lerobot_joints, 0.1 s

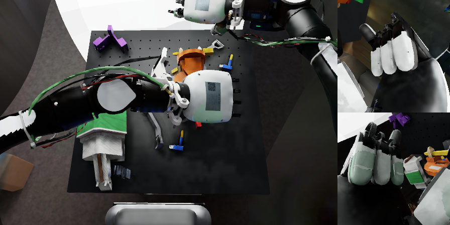R joints -10 -95 125 -92 58 -12, 627 -46 152, 5 30 -95, -27 -92 -30, 79, tips 37 123 70, 41 21 82, 23 76 1, 39 72 -12, 53 71 -25. L joints 6 -72 55 130 -23 -37, 380 -52 148, -20 -10 -97, 9 -99 9, 30, tips 33 -101 76, 36 -48 83, 15 -76 10, 30 -76 -4, 44 -76 -15. Camera 144 0 700, 39 3 -92, 2 -100 -3
{"right_j1.pos": -10.0, "right_j2.pos": -94.6, "right_j3.pos": 124.8, "right_j4.pos": -92.1, "right_j5.pos": 58.2, "right_j6.pos": -11.8, "right_grip.pos": 83, "right_thumb_x.pos": 37.1, "right_thumb_y.pos": 123.5, "right_thumb_z.pos": 70.0, "right_index_x.pos": 40.9, "right_index_y.pos": 20.5, "right_index_z.pos": 81.8, "right_middle_x.pos": 23.1, "right_middle_y.pos": 75.8, "right_middle_z.pos": 0.5, "right_ring_x.pos": 38.8, "right_ring_y.pos": 72.3, "right_ring_z.pos": -11.8, "right_little_x.pos": 53.2, "right_little_y.pos": 71.1, "right_little_z.pos": -24.9, "left_j1.pos": 5.9, "left_j2.pos": -71.9, "left_j3.pos": 54.5, "left_j4.pos": 130.0, "left_j5.pos": -23.3, "left_j6.pos": -37.4, "left_grip.pos": 32, "left_thumb_x.pos": 33.0, "left_thumb_y.pos": -100.5, "left_thumb_z.pos": 76.0, "left_index_x.pos": 36.1, "left_index_y.pos": -47.9, "left_index_z.pos": 83.2, "left_middle_x.pos": 14.8, "left_middle_y.pos": -76.4, "left_middle_z.pos": 9.9, "left_ring_x.pos": 30.5, "left_ring_y.pos": -76.3, "left_ring_z.pos": -3.8, "left_little_x.pos": 43.9, "left_little_y.pos": -76.4, "left_little_z.pos": -14.8}

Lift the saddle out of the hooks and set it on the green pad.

{"right_j1.pos": -5.0, "right_j2.pos": -96.2, "right_j3.pos": 125.8, "right_j4.pos": -106.4, "right_j5.pos": 70.3, "right_j6.pos": -5.9, "right_grip.pos": 89, "right_thumb_x.pos": 37.2, "right_thumb_y.pos": 123.1, "right_thumb_z.pos": 70.0, "right_index_x.pos": 40.9, "right_index_y.pos": 20.6, "right_index_z.pos": 81.8, "right_middle_x.pos": 23.1, "right_middle_y.pos": 75.8, "right_middle_z.pos": 0.5, "right_ring_x.pos": 38.8, "right_ring_y.pos": 72.3, "right_ring_z.pos": -11.8, "right_little_x.pos": 53.2, "right_little_y.pos": 71.1, "right_little_z.pos": -24.9, "left_j1.pos": 4.7, "left_j2.pos": -75.2, "left_j3.pos": 56.8, "left_j4.pos": 140.9, "left_j5.pos": -26.9, "left_j6.pos": -48.7, "left_grip.pos": 28, "left_thumb_x.pos": 33.0, "left_thumb_y.pos": -100.7, "left_thumb_z.pos": 76.0, "left_index_x.pos": 36.1, "left_index_y.pos": -47.8, "left_index_z.pos": 83.2, "left_middle_x.pos": 14.8, "left_middle_y.pos": -76.4, "left_middle_z.pos": 9.9, "left_ring_x.pos": 30.5, "left_ring_y.pos": -76.3, "left_ring_z.pos": -3.8, "left_little_x.pos": 43.9, "left_little_y.pos": -76.4, "left_little_z.pos": -14.8}
